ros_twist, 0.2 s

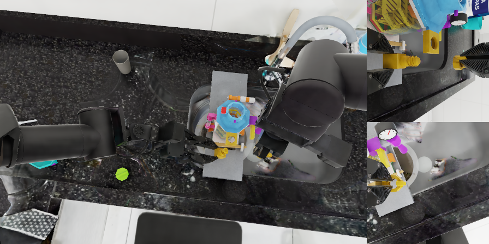R 333 -131 191, -1 -2 -100, -92 38 1, 6. L 331 -20 84, 0 -88 -48, -100 0 0, 25. Camera 160 48 884, 31 4 -95, 12 -99 0

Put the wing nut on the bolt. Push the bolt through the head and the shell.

right_twist: {linear: {x: 0.029, y: 0.081, z: 0.038}, angular: {x: 0.00, y: 0.01, z: 0.05}}
right_gripper: {position: 0.000}
left_twist: {linear: {x: 0.021, y: -0.035, z: 0.003}, angular: {x: -0.39, y: 0.01, z: -0.01}}
left_gripper: {position: 0.009}
